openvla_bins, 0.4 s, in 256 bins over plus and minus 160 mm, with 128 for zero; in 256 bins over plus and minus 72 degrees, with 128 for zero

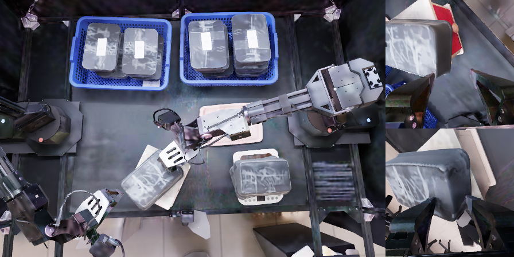R -65 105 790, -42 47 78, 70 -38 61, 44. L -221 204 751, 40 -4 92, -62 72 30, 56. Camera 952, 1 -20 -98

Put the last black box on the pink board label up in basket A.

141 140 119 134 132 130 128 114 104 121 79 112 80 255
